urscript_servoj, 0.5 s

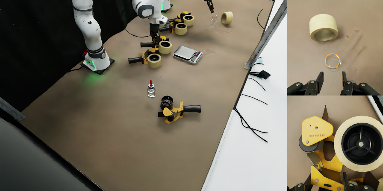R joints 65 8 -10 -144 4 151 -5, 269 -148 76, -1 -1 -100, 83 -56 0, 59. L joints -27 6 7 -137 50 152 -94, 539 382 153, 39 24 -89, 52 -85 0, 40. Camera 851 -1134 867, -37 48 -80, 84 54 -6
servoj([1.1309, 0.1397, -0.1738, -2.5087, 0.0728, 2.6406, -0.0880]) # right
rq_move(88) # right
servoj([-0.4755, 0.1116, 0.1234, -2.3871, 0.8734, 2.6476, -1.6473]) # left
rq_move(140) # left

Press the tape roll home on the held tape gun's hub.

servoj([1.1173, 0.1500, -0.1801, -2.5560, 0.0858, 2.7018, -0.1281]) # right
rq_move(40) # right
servoj([-0.4127, 0.2583, 0.2677, -2.3206, 1.4161, 2.6812, -2.1446]) # left
rq_move(141) # left
